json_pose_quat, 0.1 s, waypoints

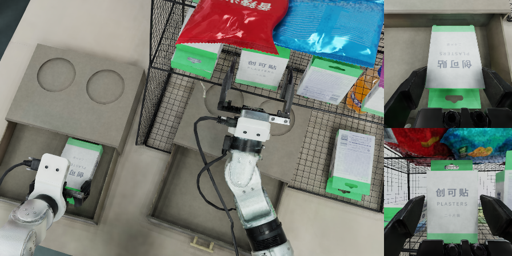R 442 1 264, 89 5 46, 6 -100 -1, 82. L 241 307 33, 68 1 -74, 1 -100 -1, 72. Camera 73 16 934, 34 9 -94, 26 -97 0
{"right": {"position": [0.442, 0.001, 0.264], "rotation": [0.029, -0.521, -0.009, -0.853], "gripper": 0.082}, "left": {"position": [0.241, 0.307, 0.033], "rotation": [0.004, -0.932, -0.003, -0.363], "gripper": 0.072}}

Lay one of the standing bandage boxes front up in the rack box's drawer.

{"right": {"position": [0.445, 0.000, 0.264], "rotation": [0.032, -0.522, -0.010, -0.852]}, "left": {"position": [0.233, 0.305, 0.020], "rotation": [0.001, -0.951, -0.003, -0.308], "gripper": 0.066}}
